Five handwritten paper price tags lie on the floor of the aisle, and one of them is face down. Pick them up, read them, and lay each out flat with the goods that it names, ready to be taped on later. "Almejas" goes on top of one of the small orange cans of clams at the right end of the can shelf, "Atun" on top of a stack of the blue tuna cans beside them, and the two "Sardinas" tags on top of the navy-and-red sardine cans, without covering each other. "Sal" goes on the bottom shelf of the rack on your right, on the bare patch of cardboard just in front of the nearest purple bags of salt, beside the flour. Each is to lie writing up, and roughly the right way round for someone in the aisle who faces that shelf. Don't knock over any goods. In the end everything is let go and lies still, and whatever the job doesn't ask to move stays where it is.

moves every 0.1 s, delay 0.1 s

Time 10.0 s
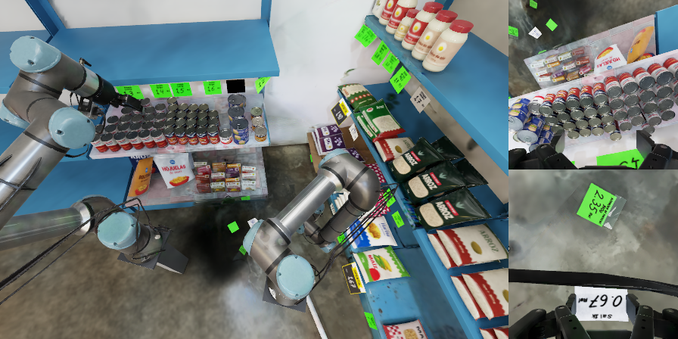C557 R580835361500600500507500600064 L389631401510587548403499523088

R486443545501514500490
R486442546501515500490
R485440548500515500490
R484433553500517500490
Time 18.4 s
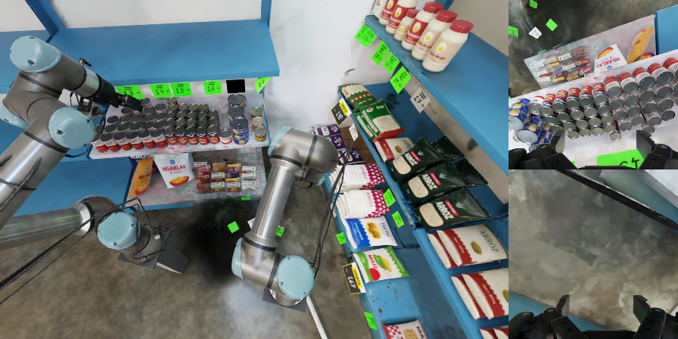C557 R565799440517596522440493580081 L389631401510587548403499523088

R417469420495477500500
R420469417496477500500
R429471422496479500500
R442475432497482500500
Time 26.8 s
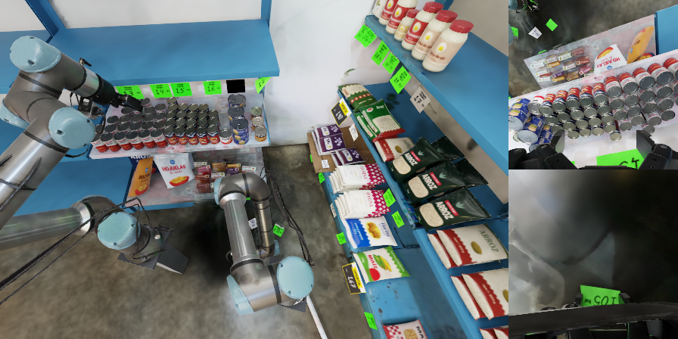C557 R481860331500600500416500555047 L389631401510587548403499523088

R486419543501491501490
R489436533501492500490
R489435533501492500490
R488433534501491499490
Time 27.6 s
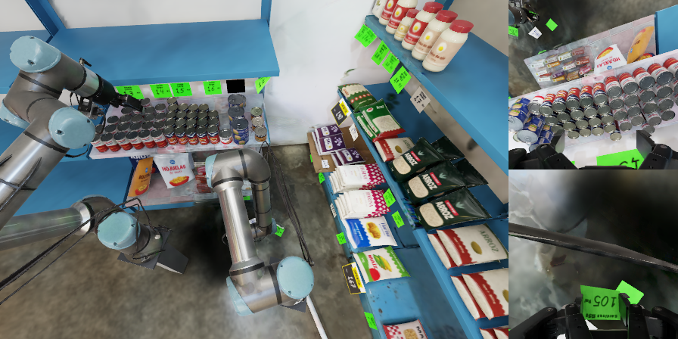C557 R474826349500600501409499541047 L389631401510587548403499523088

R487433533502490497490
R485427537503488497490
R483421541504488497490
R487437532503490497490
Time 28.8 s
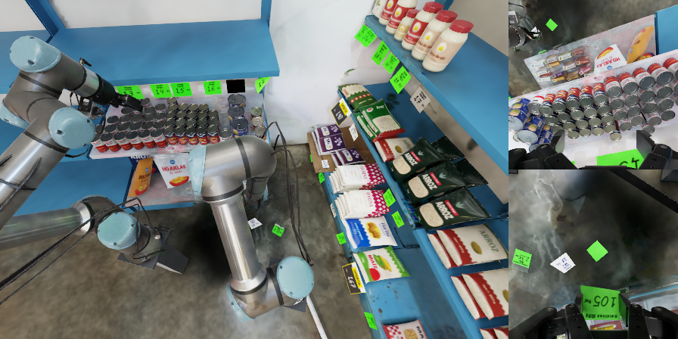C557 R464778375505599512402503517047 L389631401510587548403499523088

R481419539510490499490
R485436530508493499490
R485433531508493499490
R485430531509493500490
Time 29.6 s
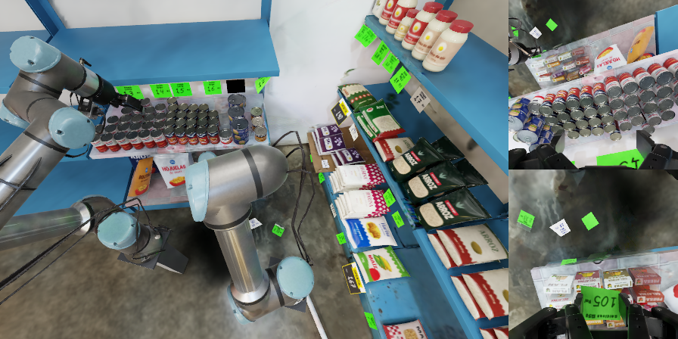C557 R456744391503596527400502504047 L389631401510587548403499523088

R487429527510494500490
R486421529512493501490
R486413531513493501490
R489431523510495501490
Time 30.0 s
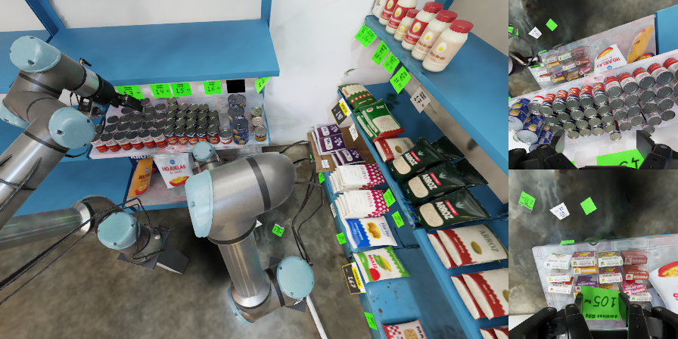C557 R453727398501594535400501499047 L389631401510587548403499523088

R490429523510495501490
R490426523511495501490
R490419524512495501490
R490411525514494501490
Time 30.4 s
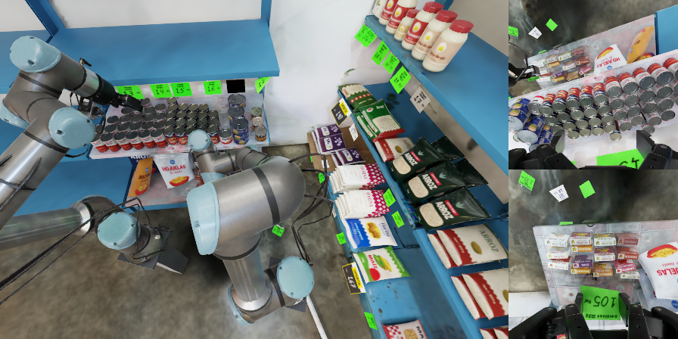C557 R450709405498590543400500495047 L389631401510587548403499523088

R493430519511496501490
R493427518512496501490
R496448512508497501490
R497463508506498501490
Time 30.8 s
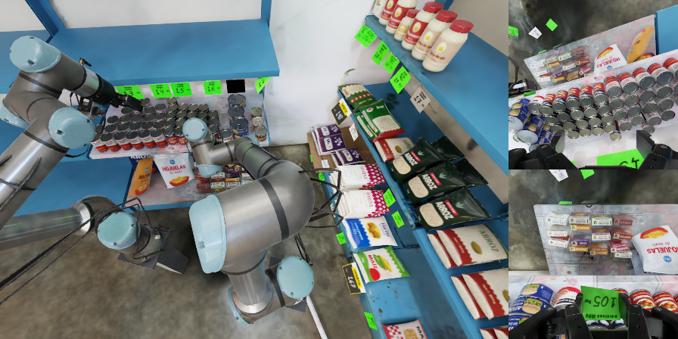C557 R448691410495585552400500491047 L389631401510587548403499523088

R498478504503499501490
R499488502
R500493500
R500496500
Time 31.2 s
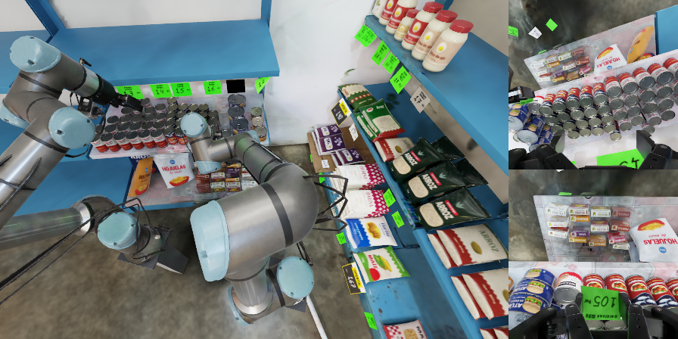C557 R447685412494583555401500489047 L389631401510587548403499523088

R500497500
hold
hold
hold
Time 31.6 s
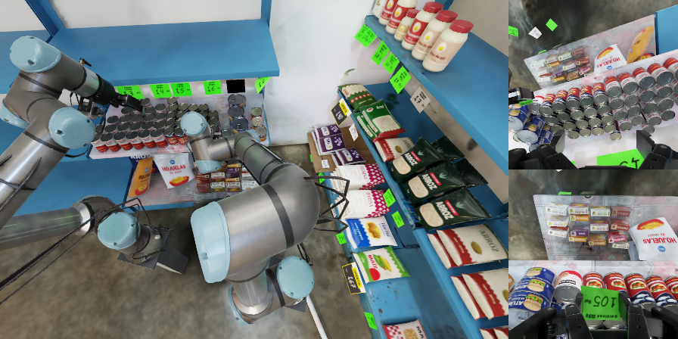C557 R447684412494583555401500489047 L389631401510587548403499523088

R497504517
R492513555
R489526591
R490531600
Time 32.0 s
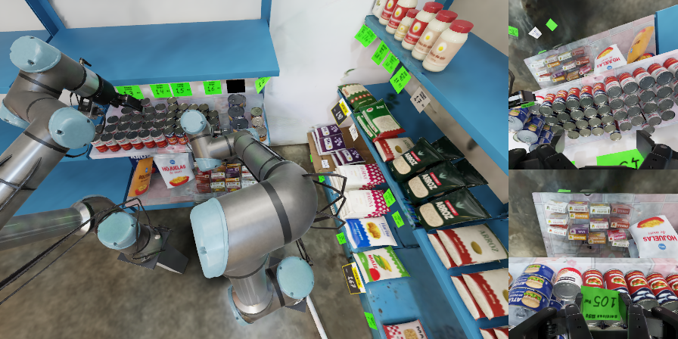C557 R446684416494583555401500490047 L389631401510587548403499523088

R493527580
R496520553
R498513529
R499508514
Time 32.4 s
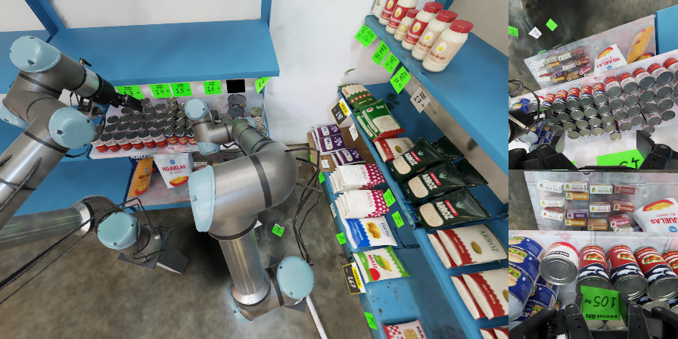C557 R444690436494583555401500490047 L389631401510587548403499523088

R499505506
R500502500
R500500496
R500498495
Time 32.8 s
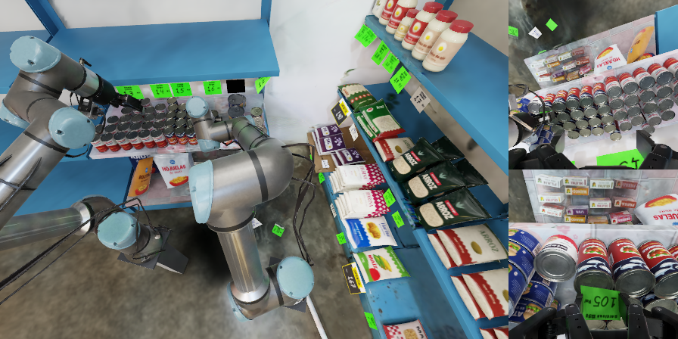C557 R444692440494583555401500490047 L389631401510587548403499523088

R500498494
R500497495
R500497496
R500498498
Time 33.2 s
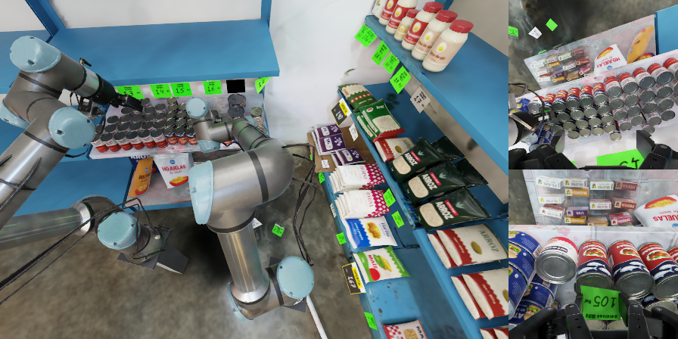C557 R444692439494583555401500489047 L389631401510587548403499523088

hold
hold
hold
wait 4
R500501501500500500540
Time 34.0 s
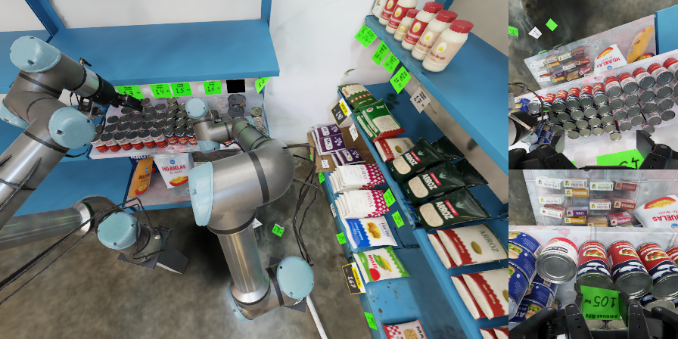C557 R444691439494583555401500490047 L389631401510587548403499523088

R500500501500500500540
R500500500500500500540
R500500500500500500540
R500500500500500500528
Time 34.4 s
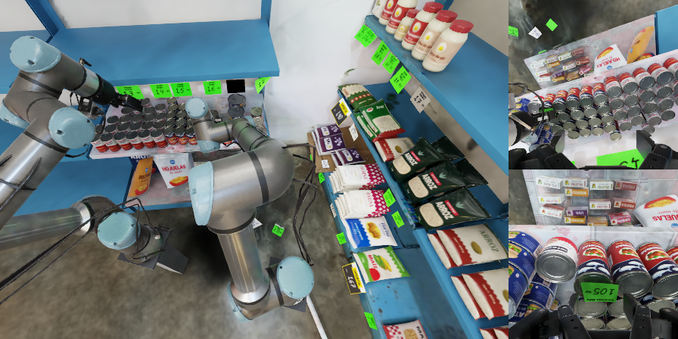C557 R444691439494583555401500490060 L389631401510587548403499523088

R500500500500500500513
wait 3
R503496493
R512488474500499499500
R524477446500498498500
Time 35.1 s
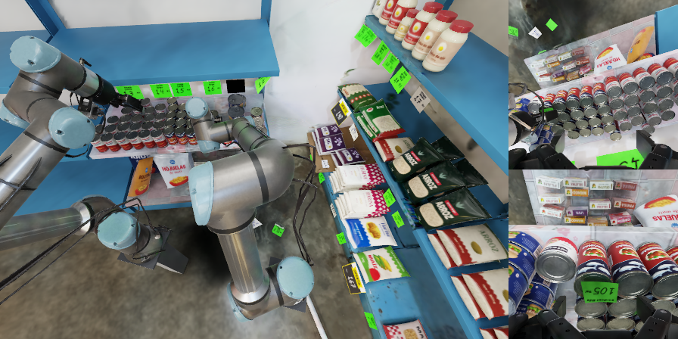C557 R444691439494583555401500490087 L389631401510587548403499523088

R536469416500498497500
R547467389500497496500
R540475407500498497500
R544482396500498496500
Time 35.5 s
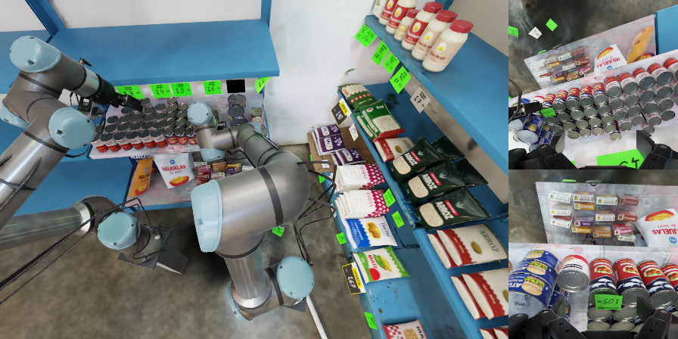C557 R452685422495583555401502488087 L389631401510587548403499523088

R544490395500498496500
R543497396500498497500
R536501412500498497500
R525503439
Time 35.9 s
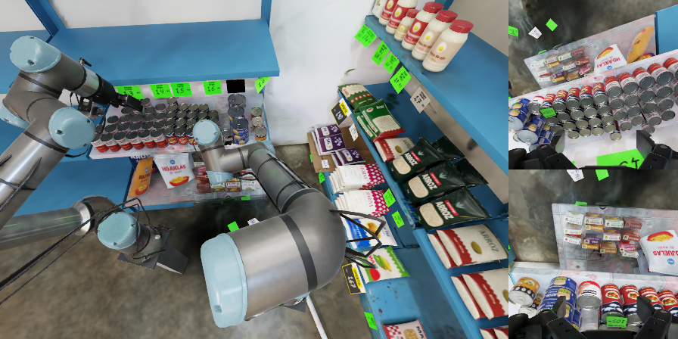C557 R462681397496583555401505486087 L389631401510587548403499523088

R515503463
R508502480
R504502490
R502501495
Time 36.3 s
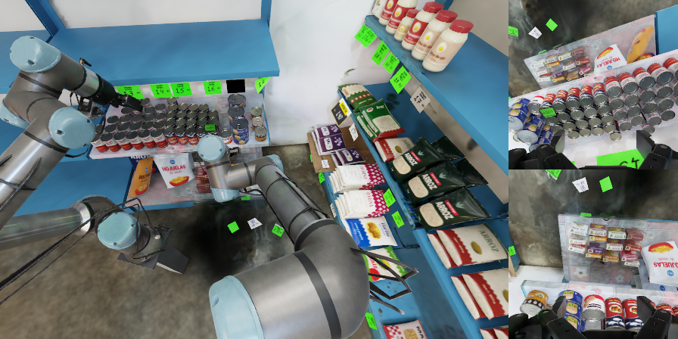C557 R466682386497583555401506485087 L389631401510587548403499523088

R501501497
hold
hold
hold
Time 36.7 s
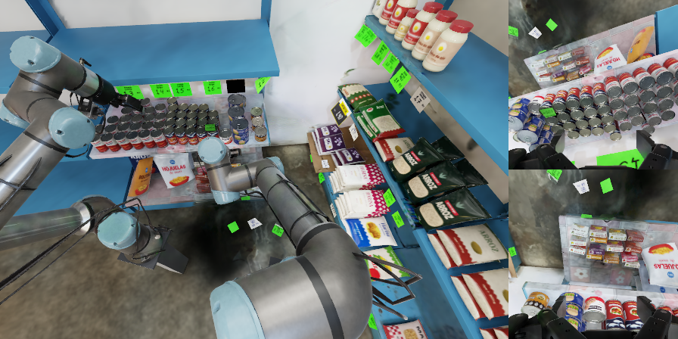C557 R467682384497583555401506485087 L389631401510587548403499523088

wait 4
R500502503
R503508509499501500500
R508519517498502500500
R515533528497504500500
R522548539495506500500
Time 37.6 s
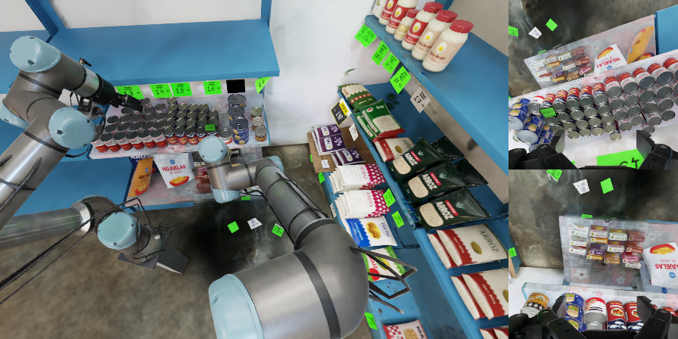C557 R468684386497584554401506486087 L389631401510587548403499523088

R531565548493508499500
R540581554491510499500
R550598557490512499500
R542580544492509500500
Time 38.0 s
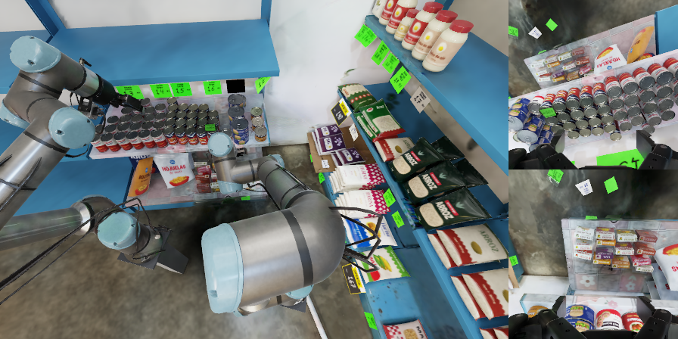C557 R474698397501587550401506492087 L389631401510587548403499523088

R550592542491510500500
R558605539490512501500
R548586530492509501500
R558603527491511501500
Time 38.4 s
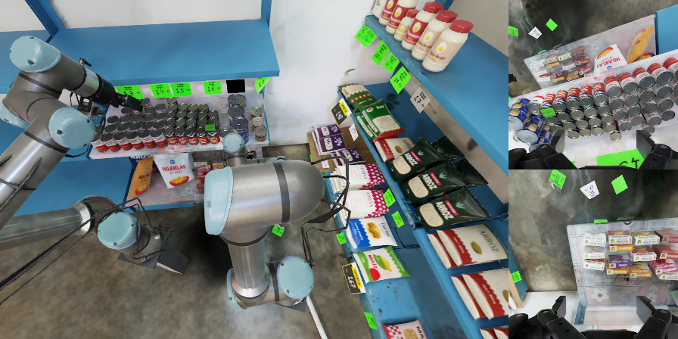C557 R486721408505590543400506500087 L389631401510587548403499523088

R567618520490512501500
R555597514492510501500
R565614506490512502500
R571628495489513503500
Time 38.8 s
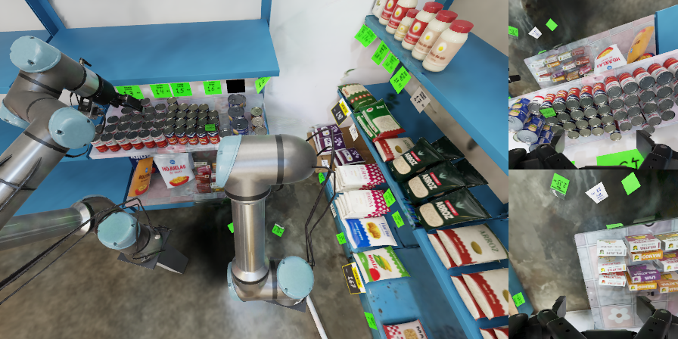C557 R500746414508593535401506509087 L389631401510587548403499523088

R557604493491511502500
R563618481490512503500
R565628468489513504500
R552603471492511503500
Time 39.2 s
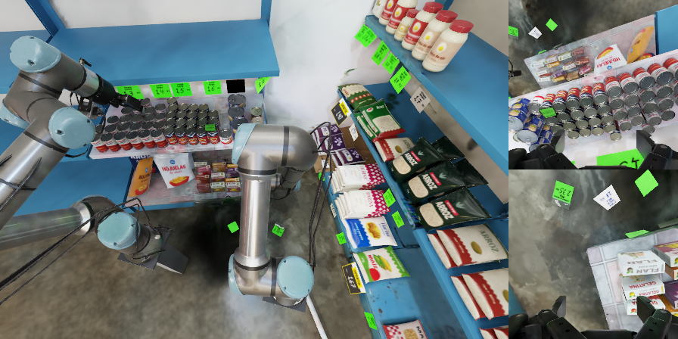C557 R515774413510596526402505518087 L389631401510587548403499523088

R554613458491512504500
R552619445490513504500
R540594453492511504500
R538601441492512505500
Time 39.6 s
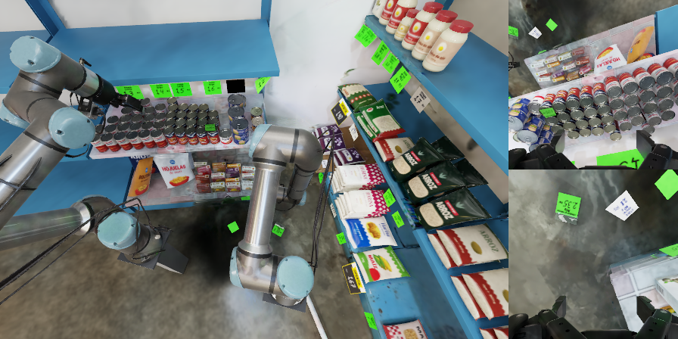C557 R529801404509598517404504528087 L389631401510587548403499523088

R533602431492512505500
R525580443493509504500
R521582435493510505500
R516580430493510505500
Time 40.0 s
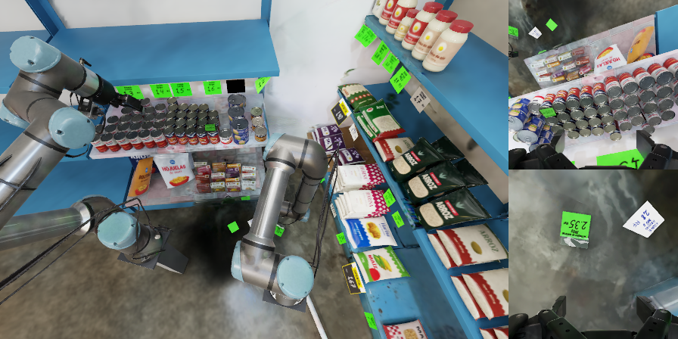C557 R536822391507599511407502536087 L389631401510587548403499523088

R511580425493511505500
R507575424493510505500
R502565430494509505500
R499551441495508504500
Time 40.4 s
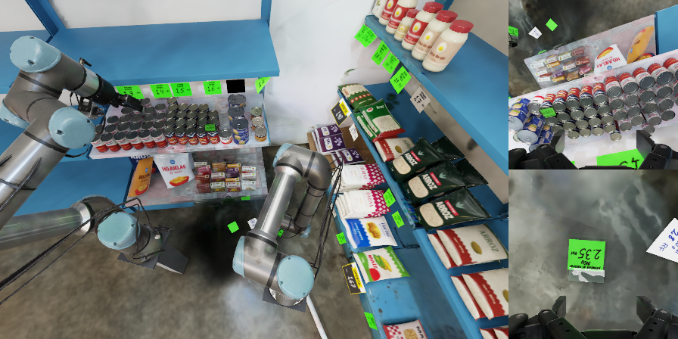C557 R540844373503600504410501544087 L389631401510587548403499523088

R498536456497506503500
R498523472498504502500
R498512484
R499506492
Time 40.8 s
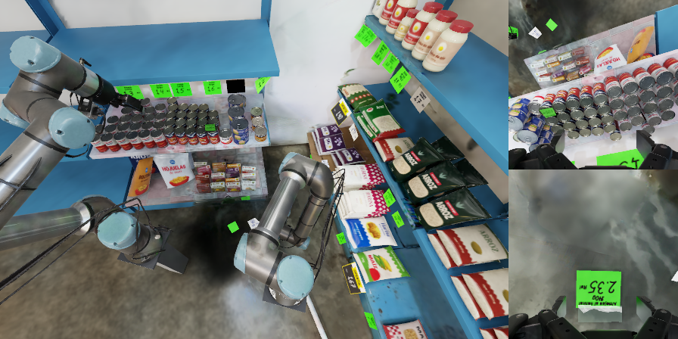C557 R540854361500600500413500549087 L389631401510587548403499523088

R499502496
R500501498
hold
hold
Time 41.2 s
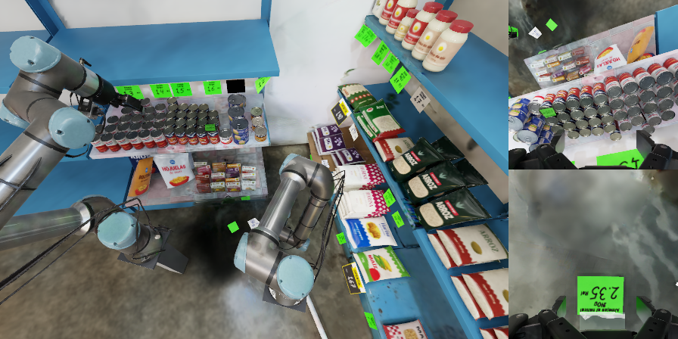C557 R540855359500600500413500550087 L389631401510587548403499523088

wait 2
R500509501
R500527503500502500500
R500537504
R500533504
R500524503
R500514502
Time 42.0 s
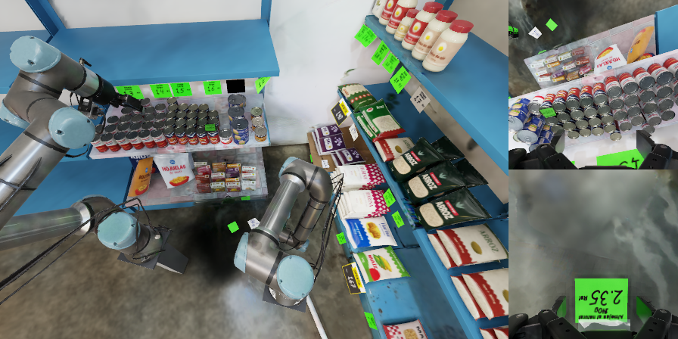C557 R540862360500600500414500551087 L389631401510587548403499523088

R500507501
R499503501
hold
hold
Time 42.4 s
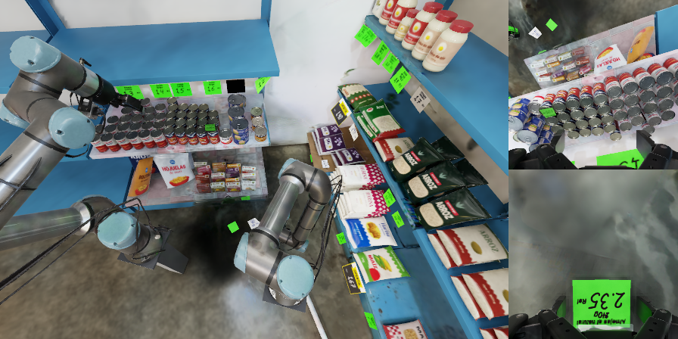C557 R540864360500600500414500551087 L389631401510587548403499523088

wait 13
R501501500
hold
hold
hold
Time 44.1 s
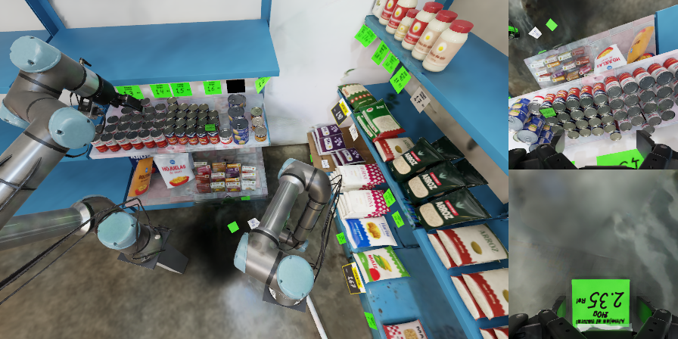C557 R540864361500600500414500551087 L389631401510587548403499523088

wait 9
R500499500
hold
hold
hold
hold
hold
hold
R501500501500500500480
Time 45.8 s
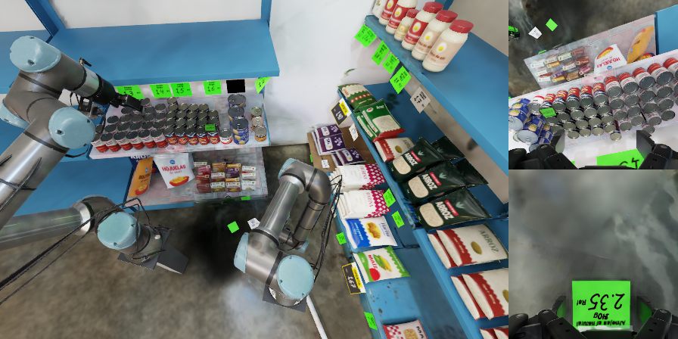C557 R540864360500600500414500551087 L389631401510587548403499523088

R500500501500501500480
R500500500500500500480
hold
R500500500500500500495
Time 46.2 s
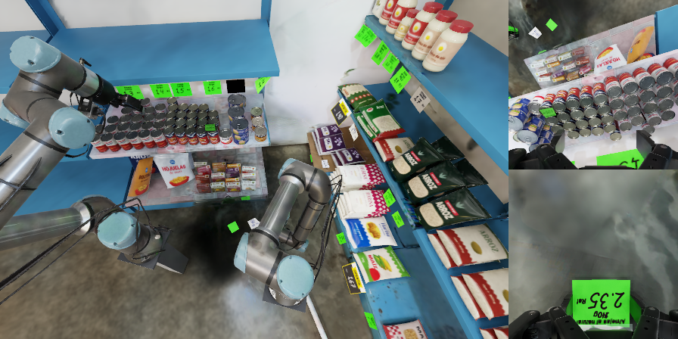C557 R540864360500600500414500552071 L389631401510587548403499523088

hold
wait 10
R498478507500497501493
R496455515500494501493
R494434523500491503493
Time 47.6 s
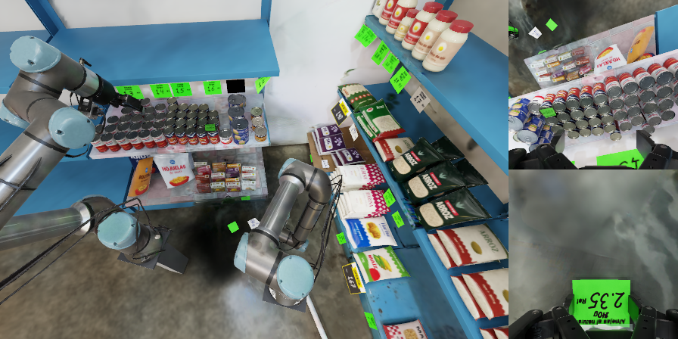C557 R540863361500600500414500551069 L389631401510587548403499523088

R492420528500489504490
R490414531501488505490
R492433524501490504490
R491431525501490504490
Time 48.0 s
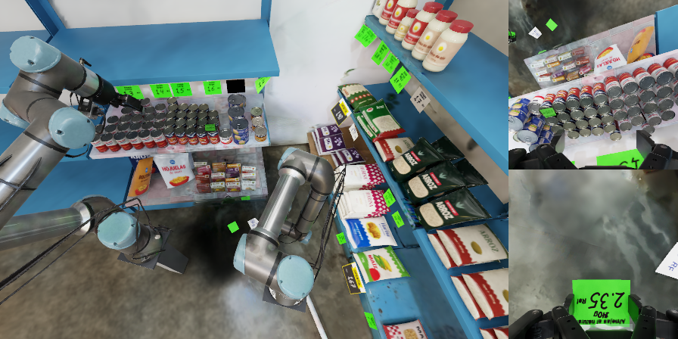C557 R539846367497600500410497544069 L389631401510587548403499523088

R490429526501490505490
R488422529501490506490
R487415532501489507490
R489434525501492506490
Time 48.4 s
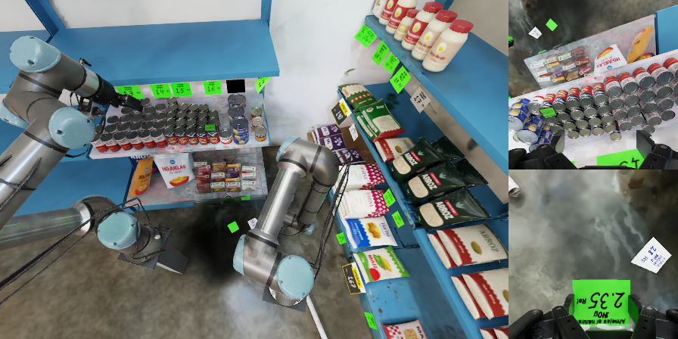C557 R537829374493600500407493536069 L389631401510587548403499523088

R489432525501491506490
R488430526502491506490
R487422529503490506490
R486415532504490506490
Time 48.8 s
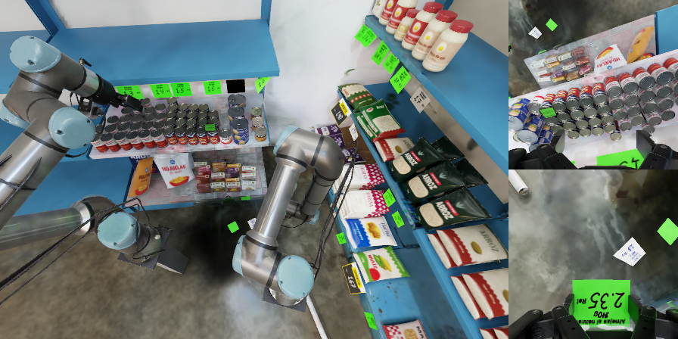C557 R534811381488599501405488529069 L389631401510587548403499523088

R489433524503492505490
R489431525504492505490
R489429525505491505490
R488422528506490505490
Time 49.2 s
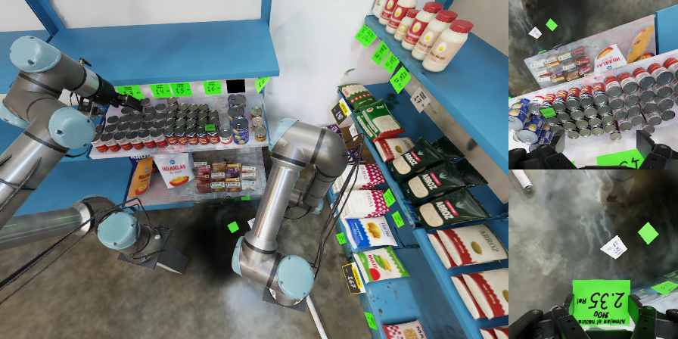C557 R532794388483599503404483521069 L389631401510587548403499523088

R487415531507490505490
R490433524505492503490
R490431525506492503490
R490428525507491502490
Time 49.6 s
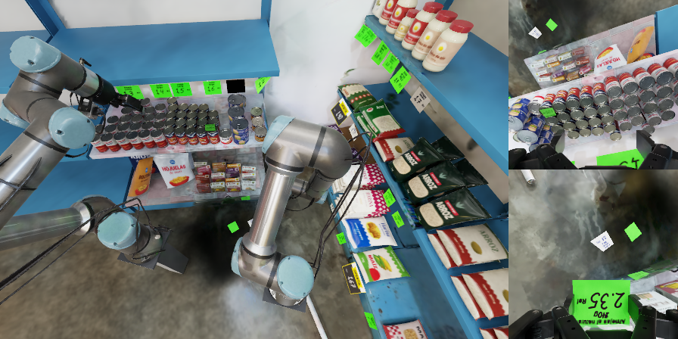C557 R529775394479598506403479513069 L389631401510587548403499523088

R489421528508490502490
R488414529509489502490
R490432523507492501490
R490430523508492501490
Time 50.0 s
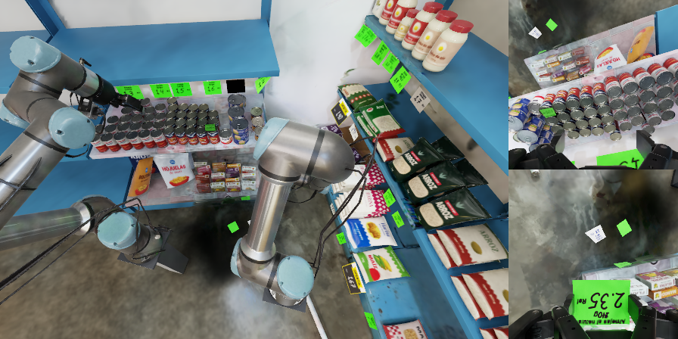C557 R527757401477597510403476504069 L389631401510587548403499523088

R490427523509491500490
R489420525511490500490
R488412526512489499490
R491431520510492499490
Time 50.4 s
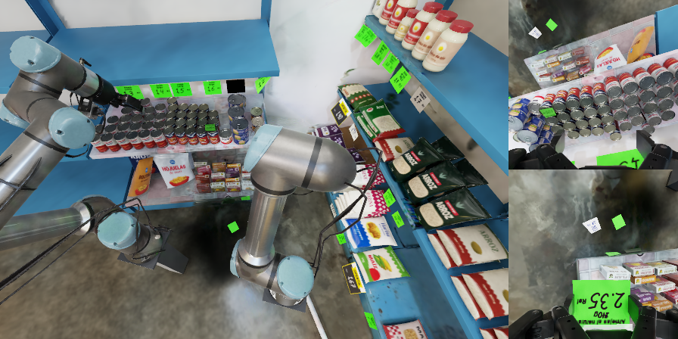C557 R524740406476596515403476495069 L389631401510587548403499523088

R490429519510491499490
R490426519511491498490
R489418520512490497490
R488411521514489496490
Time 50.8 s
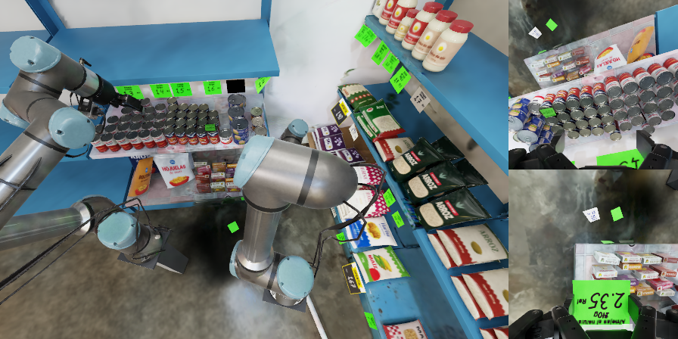C557 R522722411475594522404478485069 L389631401510587548403499523088

R490430516511492497490
R489428515511491496490
R489425514512491496490
R488417515514490495490
